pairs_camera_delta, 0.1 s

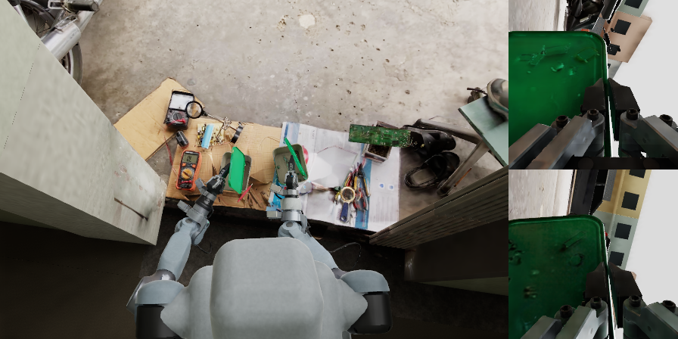R 145 -45 1470, 4 -98 20, -28 -20 -94, 5. L -97 -16 1465, 53 -84 12, -31 -32 -89, 5. Camera 1578, -1 -31 -95

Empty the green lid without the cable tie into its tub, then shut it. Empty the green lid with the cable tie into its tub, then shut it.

R: position x=-3 y=+0 z=+0 rotation rx=+0.7 ry=+0.6 rz=-0.5 grip=-5 | L: position x=-2 y=+0 z=+1 rotation rx=-0.2 ry=+1.2 rz=-0.6 grip=-5
